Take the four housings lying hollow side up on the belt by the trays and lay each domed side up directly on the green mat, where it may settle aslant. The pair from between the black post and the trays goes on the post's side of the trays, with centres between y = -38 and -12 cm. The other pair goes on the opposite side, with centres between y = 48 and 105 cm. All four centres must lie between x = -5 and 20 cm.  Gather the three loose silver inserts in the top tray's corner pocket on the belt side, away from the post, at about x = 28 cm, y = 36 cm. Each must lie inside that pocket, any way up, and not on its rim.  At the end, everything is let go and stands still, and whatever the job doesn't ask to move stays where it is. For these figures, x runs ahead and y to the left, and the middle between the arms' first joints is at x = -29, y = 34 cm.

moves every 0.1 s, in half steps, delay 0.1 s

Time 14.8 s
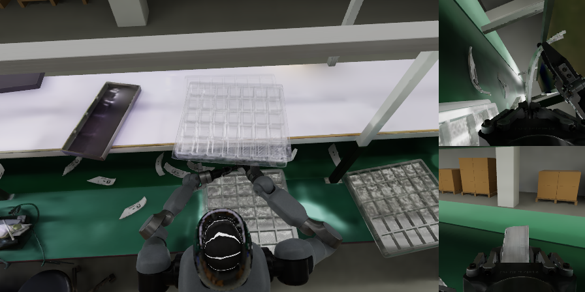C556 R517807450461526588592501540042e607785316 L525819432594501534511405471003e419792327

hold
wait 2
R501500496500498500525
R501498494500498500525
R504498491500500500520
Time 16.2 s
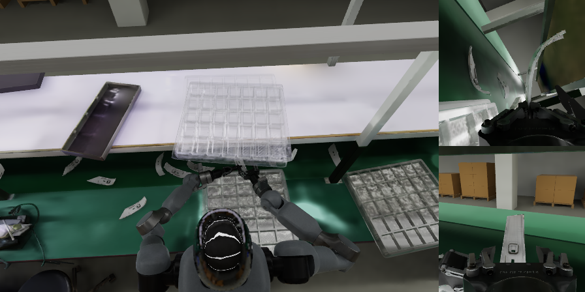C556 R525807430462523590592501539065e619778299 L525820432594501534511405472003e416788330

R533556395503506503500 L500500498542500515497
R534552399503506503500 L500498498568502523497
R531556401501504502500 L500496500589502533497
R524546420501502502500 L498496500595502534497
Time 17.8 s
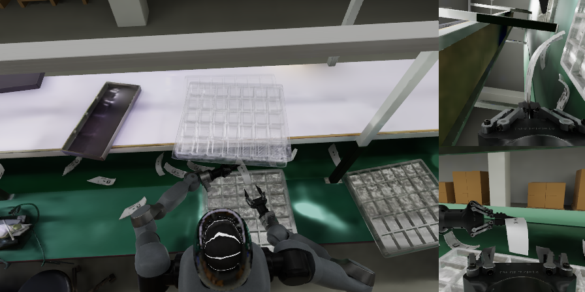C556 R534822402466517593594502534065e624773277 L525821433592502538501600493003e409780335

R483510549 L502500484562508524497
R489506528 L499510487524504512497
R496502509 L496510493
L496510491494502500497
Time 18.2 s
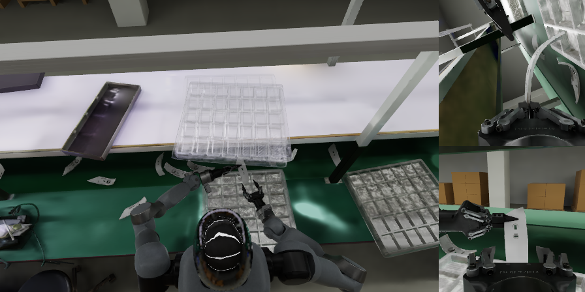C556 R532823409466516593594502534065e620779280 L526819432593500536487594533003e408778337

L496512491494502500497
L496512491494502500497
L497506495
hold
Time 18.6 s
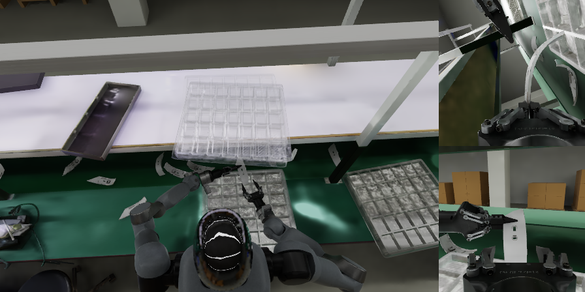C556 R532823409466517593594502534065e620779280 L525820431593501536487594531003e408778337

hold
hold
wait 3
R495502513501500502500
R492506525
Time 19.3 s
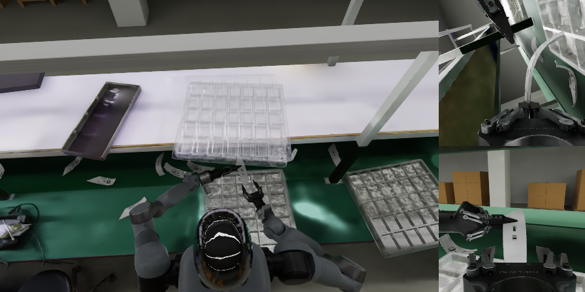C556 R531823410466517593594502534065e619780281 L525820431593501536487594530003e407777337

R488506540503502505500
R484508548
R484508546
R487506542
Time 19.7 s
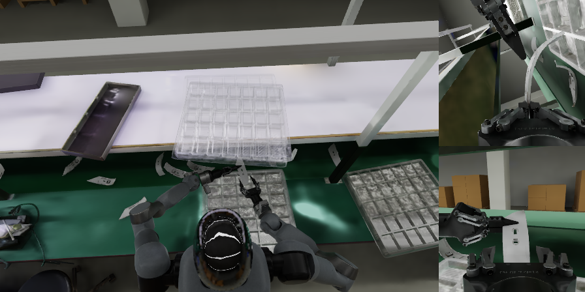C556 R528825417466515593594504534065e614785285 L525820431593501536487594530003e407777337

R490504531
R492502523e482516506
R497504512500500500467e487512501
R502500509502500500467
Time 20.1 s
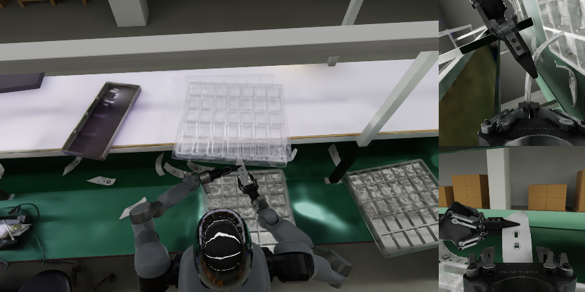C556 R526826423466515593594504534061e611789288 L525820431593501536487594530003e407777337

R503500505500500500476
R500498502500500500486
R500496502500502500486
R502496500502502500486
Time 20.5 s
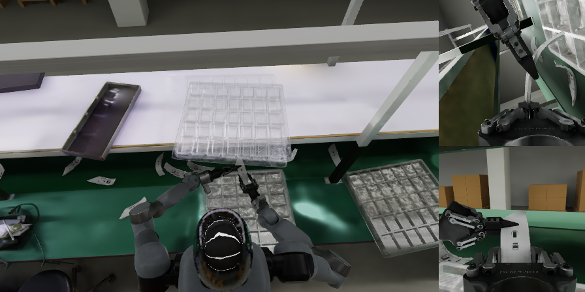C556 R526826423466515593594504534047e610789288 L525821431593502536487594530003e407777337

hold
hold
hold
hold
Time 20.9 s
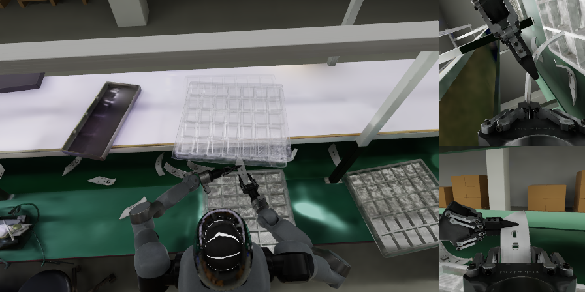C556 R526826423466514593594504534047e610789288 L525820431593502536487594530003e407777337

L499502498500502500521
L497502497500500500521
L492502500500500500516
L488502499500500500505
R512502503 L470504497
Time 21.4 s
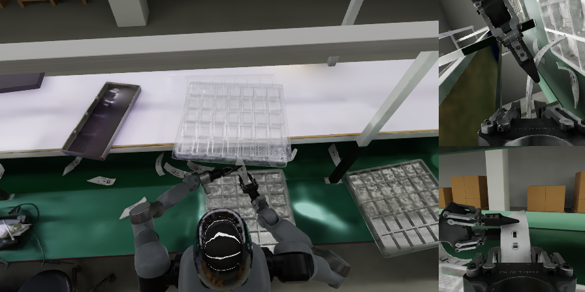C556 R527826424466514593594504533047e610789288 L525820430594501535488594530022e407777336

R525502508 L457504491
R563506504493508496490 L439504480
R590508496487516493490 L428502474
R606506479482524489490 L437502478500498502507
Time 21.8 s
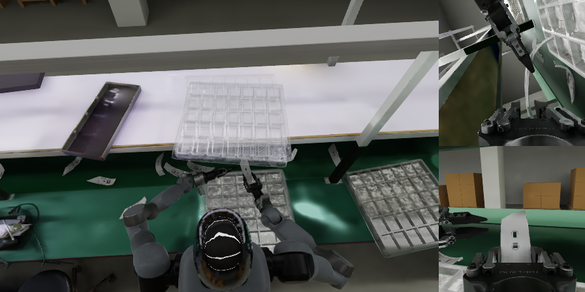C556 R535827424471517594596504529047e613786286 L515820427594501535488594531023e401776333

R616506467478528488490 L455500482500498500507
R617504461476530490490e525468451 L482498489
R618502464476532488490e516476452 L492500500
R616502463478532490490 L497500503
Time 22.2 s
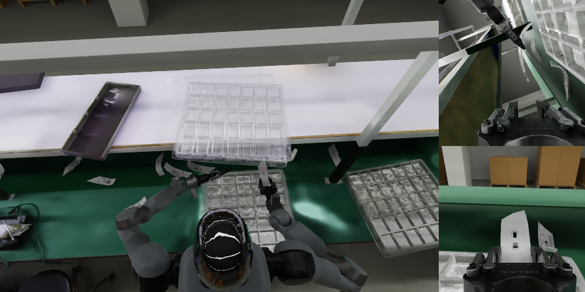C556 R561829418494535593600499507047e620779279 L508820424594501535488594530029e394774330

R618502464478532490490 L495500503
R620502464476532488490 L495500503
R618502464476530488490 L497500503
R620502466476530488490e498500483 L497500503
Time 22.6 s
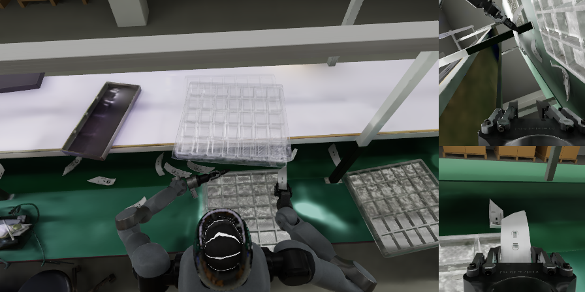C556 R586831410520551584598490483047e623774274 L508820424594501535488594530029e394774330

R622502467476532488490e493506488
R620502466478534488490
R622504467478532488490
R623506469478534488490
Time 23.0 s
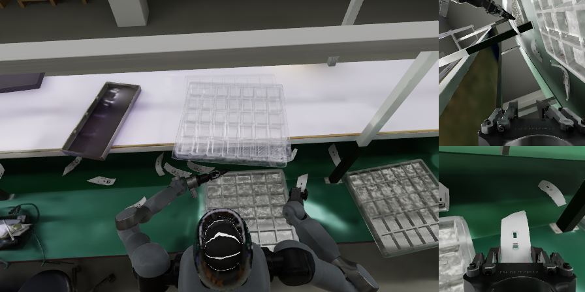C556 R612833402543562566590477464047e623774273 L508820424593501535488594530029e394774330

R628504468476534488490e518484535
R610514472478530490490e523474541
R607516477481524487490
R564550483487516493490
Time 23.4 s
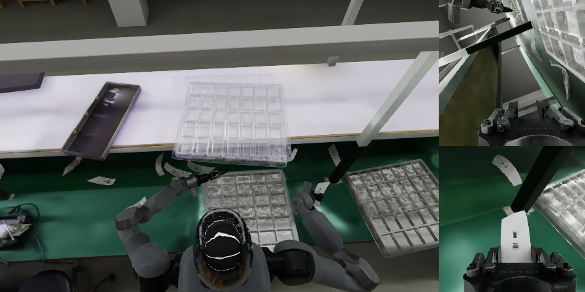C556 R636835395560567544578463449047e624773279 L508820424593501536488594530029e394774330

R535570492495508497490
R506580493e503496521
R503568495e509492523
R506540500
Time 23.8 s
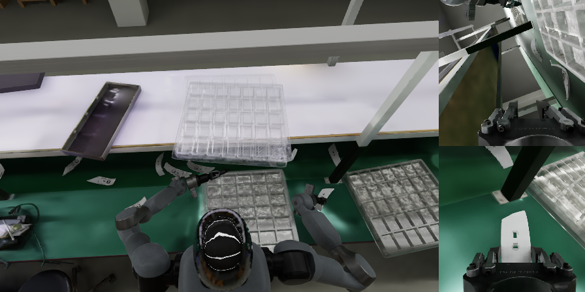C556 R642848393564567538574460446047e624774282 L508820424593501536488594530029e394774330

R502526499
R500514500500500500522
R500512500500500500522e509488515
R500506502498500500517e511486515
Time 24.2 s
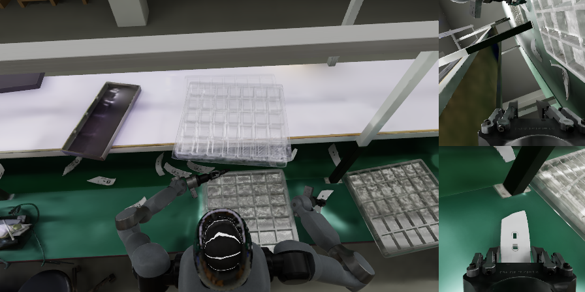C556 R642853393564567537574460446056e624774284 L508820425593501536487594530029e394774330

R504500501498500500506
hold
hold
hold
